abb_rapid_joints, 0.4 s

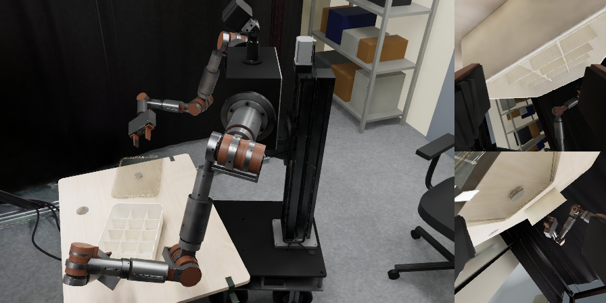R joints -73 80 128 -62 62 120 108, 571 -277 83, -14 94 -33, -80 9 59, 69. L joints -100 -67 60 -94 -75 121 -68, 508 486 118, -8 -76 -64, 84 -40 37, 52. Torso joints 413. Base. Camera 134 1371 1153, 2 -83 -56, -100 -2 0
T_ROB_R: MoveAbsJ [-73.3,79.7,128.4,-62.2,61.8,120.1,107.7], vmax, fine, tool0;
T_ROB_R: g_MoveTo 68.7;
T_ROB_L: MoveAbsJ [-99.5,-66.6,59.9,-94.2,-74.7,120.8,-68.1], vmax, fine, tool0;
T_ROB_L: g_MoveTo 51.5;
Set_torso [413.2];
Set_base [0.0,0.0,0.0];

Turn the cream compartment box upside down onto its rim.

T_ROB_R: MoveAbsJ [-75.4,80.1,125.3,-71.1,64.7,117.8,104.2], vmax, fine, tool0;
T_ROB_R: g_MoveTo 68.8;
T_ROB_L: MoveAbsJ [-98.5,-64.6,59.4,-90.0,-78.2,118.9,-75.0], vmax, fine, tool0;
T_ROB_L: g_MoveTo 61.2;
